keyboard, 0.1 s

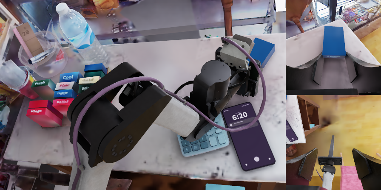R 394 386 219, 6 89 46, 99 2 -16, 87. L 83 676 424, 60 24 76, 80 -7 -60, 52. Camera 699, -24 84 48, 96 27 0

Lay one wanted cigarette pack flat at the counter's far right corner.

L> x1
